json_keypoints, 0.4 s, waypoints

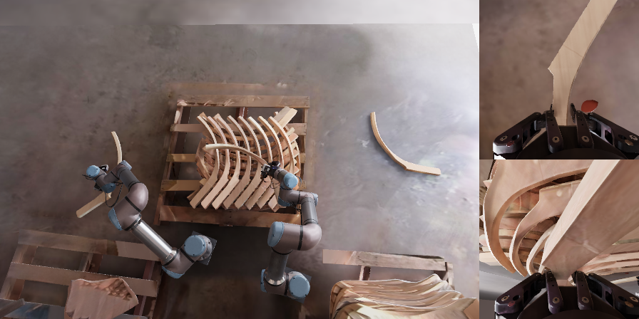R 613 96 304, 34 59 -73, -88 48 -2, 38. L 185 1066 94, -1 -1 -100, 4 100 -1, 37. Camera -1 -15 2353, 28 13 -95, 35 -94 -3
{"right": {"points": [572.6, 25.4, 392.1, 638.6, 82.1, 304.4, 587.6, 110.0, 303.4]}, "left": {"points": [185.7, 1067.6, 213.6, 185.7, 1094.8, 93.3, 183.4, 1037.8, 94.0]}}

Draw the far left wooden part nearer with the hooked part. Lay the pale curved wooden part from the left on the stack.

{"right": {"points": [602.0, -107.4, 460.2, 663.9, -55.8, 370.7, 647.7, -44.1, 368.5]}, "left": {"points": [283.8, 967.4, 310.9, 285.3, 976.1, 190.8, 280.6, 956.7, 191.0]}}
